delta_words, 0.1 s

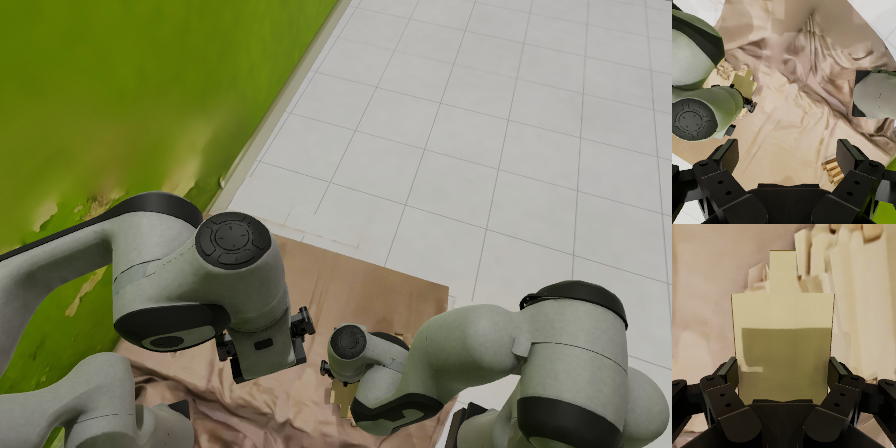R 44 1107 241, 4 100 2, 99 -3 -15, 73. L -100 666 190, -1 100 -4, -95 -2 -31, 85. Camera 1173, 1 84 54, 100 -1 0

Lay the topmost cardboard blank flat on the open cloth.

R left 12 up 3 away 2 tipaway 0 close 11
